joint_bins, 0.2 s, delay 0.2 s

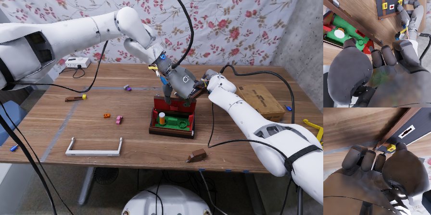R joints -22 -10 -26 -57 -37 -30 5, 772 -177 37, 35 36 -86, -72 70 0, 41, tips -43 -135 237, -42 -187 238, -13 -138 139, 5 -143 129, 24 -149 124. L joints -22 27 83 -73 78 -62 15, 519 -33 142, 35 7 -93, -6 -99 -10, 51, tips -61 138 227, -60 198 227, -25 148 130, -6 153 123, 13 163 111. Camera 39 18 617, 69 2 -73, 1 -100 -1

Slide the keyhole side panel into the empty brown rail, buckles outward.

131 131 128 138 129 133 123 120 128 128 128 128 128 128 128 128 128 128 128 128 128 128 128 128 128 128 128 128 128 128 143 128 128 128 128 128 128 128 128 128 128 128 128 128 128 128
